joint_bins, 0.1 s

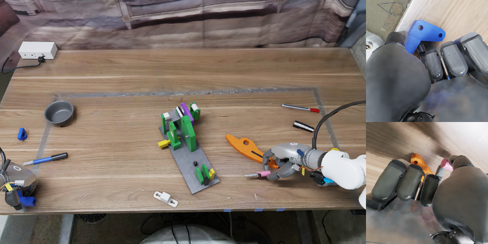R joints -77 -72 -5 -116 -11 -4 26, 413 -248 38, -21 29 -94, -98 2 22, 12, tips -38 -150 233, -38 -174 233, -14 -141 137, 7 -140 130, 21 -146 122. L joints 89 58 -24 -102 52 -30 -38, 349 509 19, -27 41 -87, 95 -2 -31, 21, tips -57 155 218, -58 185 218, -25 149 131, -6 151 126, 10 156 118. Camera 37 28 877, 57 -1 -82, -3 -100 0

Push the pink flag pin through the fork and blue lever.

154 140 112 136 123 131 150 0 128 128 128 128 128 128 128 128 128 128 128 128 128 128 128 128 128 128 128 128 128 128 0 128 128 128 128 128 128 128 128 128 128 128 128 128 128 128
